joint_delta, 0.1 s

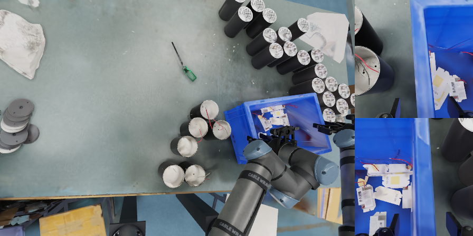R joints -125 -115 -84 -56 106 -46, 549 -692 208, 36 8 -93, 21 -98 -1, 63. L joints -134 -116 -81 -60 108 -54, 476 -307 215, 36 7 -93, 19 -98 0, 63. Camera 440 221 935, 14 -23 -96, 1 -97 23

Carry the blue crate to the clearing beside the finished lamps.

R496527551422501496501 L495522555422501495501
